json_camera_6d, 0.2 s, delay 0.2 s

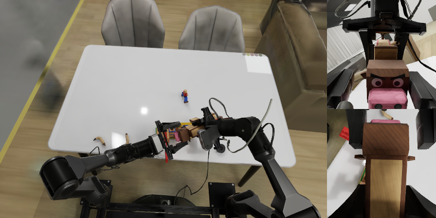R 133 77 760, -54 13 83, -33 -94 -7, 31. L 68 94 750, 94 -34 4, 33 94 10, 59. Camera 960, 0 -51 -86
{"right": {"position": [0.133, 0.077, 0.760], "rotation": [-0.773, 0.314, -0.551, -0.333, -0.940, -0.068], "gripper": 0.031}, "left": {"position": [0.068, 0.094, 0.750], "rotation": [0.077, 0.082, -0.994, 0.333, 0.937, 0.103], "gripper": 0.059}}

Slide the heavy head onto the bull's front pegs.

{"right": {"position": [0.133, 0.075, 0.755], "rotation": [-0.774, 0.320, -0.547, -0.330, -0.940, -0.084], "gripper": 0.000}, "left": {"position": [0.061, 0.098, 0.752], "rotation": [0.088, 0.065, -0.994, 0.327, 0.941, 0.090], "gripper": 0.060}}
